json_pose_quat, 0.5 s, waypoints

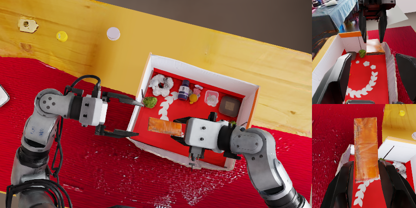R 265 -16 194, 1 84 -55, 99 6 12, 27. L 257 72 222, 10 -97 -20, -98 -7 -16, 54. Camera 162 3 857, 21 6 -98, 26 -96 0
{"right": {"position": [0.265, -0.016, 0.194], "rotation": [0.308, -0.582, -0.661, -0.361], "gripper": 0.027}, "left": {"position": [0.257, 0.072, 0.222], "rotation": [0.382, 0.531, -0.565, 0.503], "gripper": 0.054}}

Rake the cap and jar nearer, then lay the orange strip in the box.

{"right": {"position": [0.268, -0.015, 0.197], "rotation": [0.300, -0.579, -0.663, -0.367], "gripper": 0.000}, "left": {"position": [0.257, 0.048, 0.208], "rotation": [0.385, 0.540, -0.559, 0.498], "gripper": 0.044}}
